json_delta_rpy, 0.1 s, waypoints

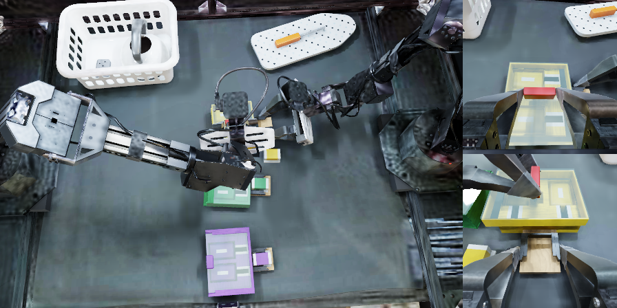R 89 -108 18, -3 85 -53, 100 3 -1, 46. L 77 -34 63, 77 0 -64, 4 -100 5, 39. Camera -279 -7 831, 34 -2 -94, -6 -100 0

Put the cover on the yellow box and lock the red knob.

{"right": {"position": {"x": 0.5, "y": 0.1, "z": -0.4}, "grip": 0.00}, "left": {"position": {"x": 4.5, "y": 6.7, "z": 7.1}, "rotation": {"roll": -2.3, "pitch": 2.4, "yaw": 0.1}, "grip": 0.00}}
